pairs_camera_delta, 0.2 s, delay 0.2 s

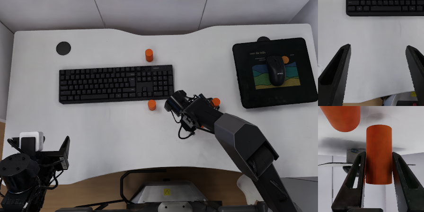R 195 -7 910, 54 -29 79, -62 -77 15, 29. L -278 92 681, -2 -57 82, 100 -2 0, 59. Camera 945, 0 -21 -98

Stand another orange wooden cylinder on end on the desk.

R: position x=+2 y=+3 z=+20 rotation rx=-0.2 ry=+0.9 rz=-0.9 grip=-15 | L: position x=+0 y=+0 z=+0 rotation rx=-0.1 ry=+0.0 rz=+0.1 grip=+1
